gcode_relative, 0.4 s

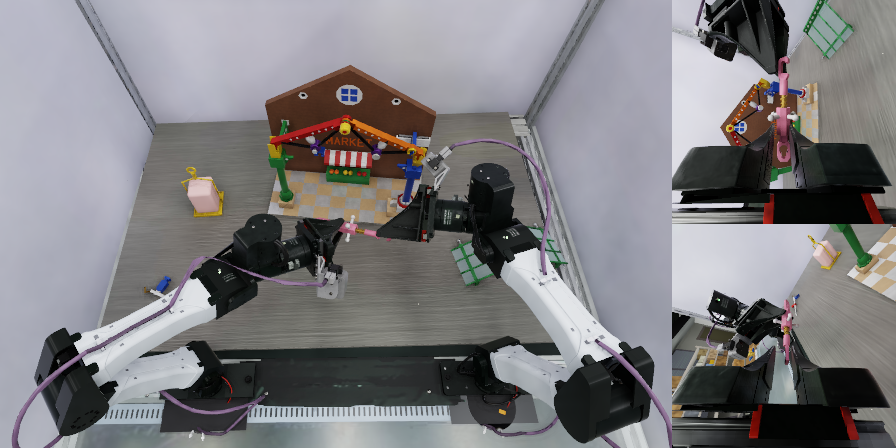R 220 -75 282, 23 96 -17, 51 -27 -82, 23. L 235 11 261, 40 -88 -24, -46 3 -89, 20. Camera -162 7 966, 50 1 -87, -1 -100 -2

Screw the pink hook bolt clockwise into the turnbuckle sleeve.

T1 G91 G1 X0.1 Y-0.4 Z-0.9 A0.1 B0.1 C0.1 S21.8
T2 G91 G1 X0.0 Y0.0 Z0.0 A0.0 B0.0 C0.0 S0.0
